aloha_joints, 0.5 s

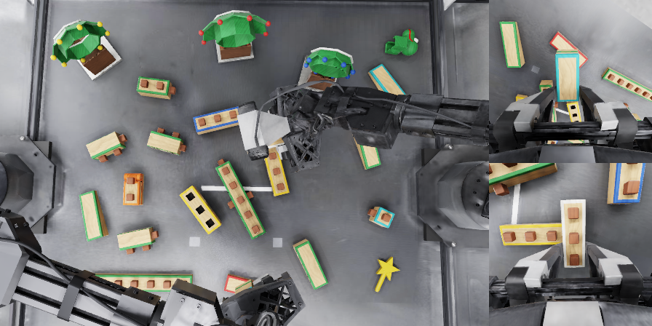R joints -20 12 29 13 36 -45, 107 -80 30, -7 26 -96, 96 27 0, 31. L joints -20 34 -32 0 88 43, -171 -23 147, 0 1 -100, -47 88 0, 31. Camera -7 -11 712, 9 -1 -100, 2 -100 1
[-0.344, 0.589, -0.560, 0.002, 1.545, 0.745, 0.55, -0.353, 0.214, 0.503, 0.224, 0.637, -0.790, 0.55]

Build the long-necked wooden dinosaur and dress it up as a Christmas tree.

[-0.344, 0.589, -0.560, 0.002, 1.545, 0.745, 0.00, -0.366, 0.146, 0.498, 0.209, 0.712, -0.780, 0.81]
